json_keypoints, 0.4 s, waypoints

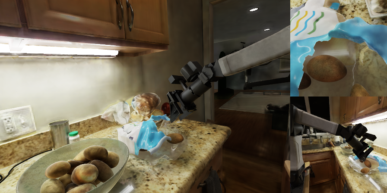R 436 -158 133, 75 -15 -65, -32 -94 -15, 59. Camera 240 405 343, 52 -84 -17, -86 -51 -9
{"arm": {"points": [346.5, -140.4, 210.9, 448.5, -120.6, 138.9, 423.4, -195.0, 126.7]}}

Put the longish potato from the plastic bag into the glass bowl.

{"arm": {"points": [298.2, -158.2, 189.9, 396.8, -121.5, 115.5, 382.4, -214.2, 110.2]}}
